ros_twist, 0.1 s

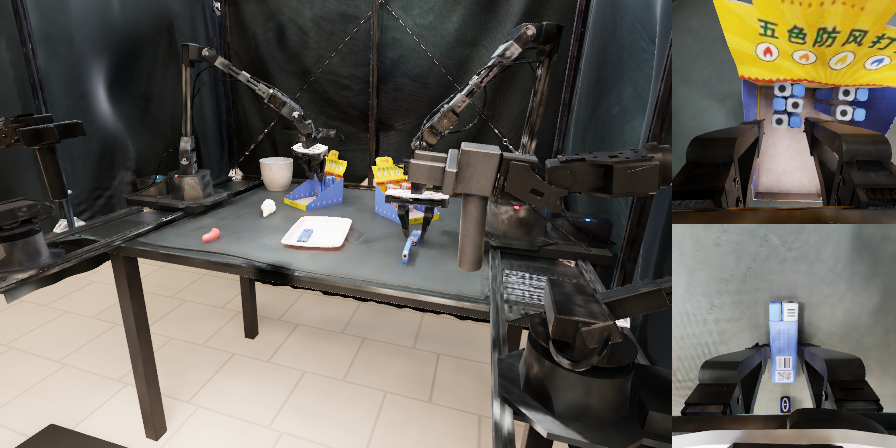R -53 -244 14, 0 -1 -100, -3 -100 1, 24. L 229 138 76, 29 -18 -94, -48 -88 2, 35. Camera -979 -378 350, 89 33 -32, 35 -94 0

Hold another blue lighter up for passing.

right_twist: {linear: {x: 0.005, y: 0.017, z: 0.130}, angular: {x: 0.05, y: 0.00, z: 0.05}}
right_gripper: {position: 0.000}
left_twist: {linear: {x: -0.021, y: 0.016, z: 0.081}, angular: {x: 0.00, y: 0.00, z: 0.00}}
left_gripper: {position: 0.036}
